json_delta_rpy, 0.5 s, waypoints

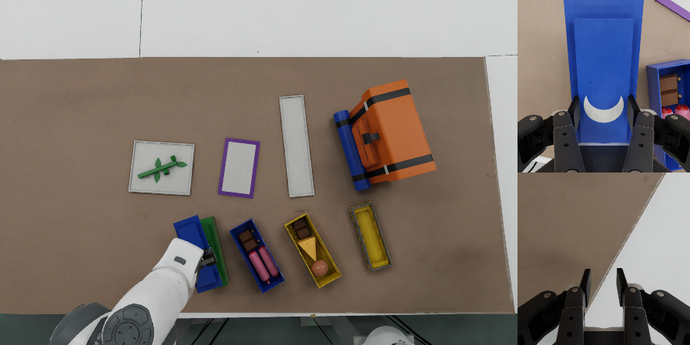R 378 -674 162, 7 -12 -99, 47 -87 14, 32. L 328 156 130, 13 -4 -99, 32 -94 8, 50. Camera 450 -11 870, 12 1 -99, -1 -100 -1

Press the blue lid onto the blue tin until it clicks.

{"right": {"position": {"x": -2.4, "y": 2.7, "z": 0.1}, "rotation": {"roll": 0.2, "pitch": -0.2, "yaw": 0.1}}, "left": {"position": {"x": -8.0, "y": -126.8, "z": -15.3}, "rotation": {"roll": -5.7, "pitch": -1.4, "yaw": 7.5}, "grip": 0.12}}
